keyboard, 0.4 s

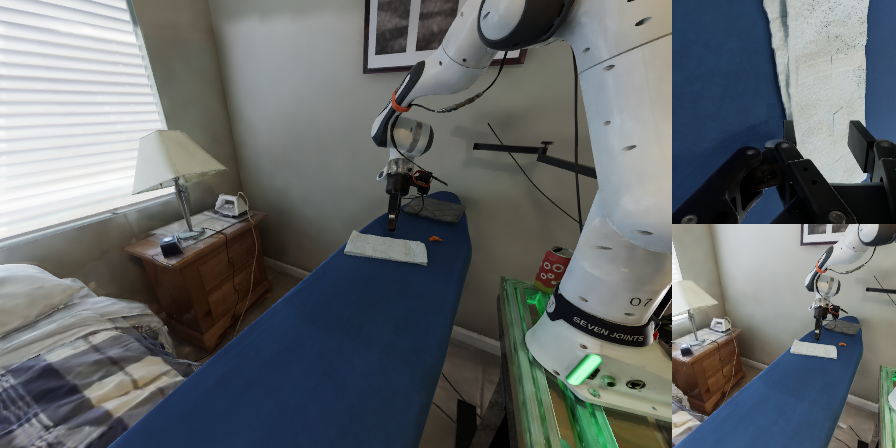R 172 353 709, -21 76 -61, -26 -65 -72, 44. Camera 388, -1 43 90, 100 1 0

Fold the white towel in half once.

> d3 r73 w16 i10 q2 l3 x1
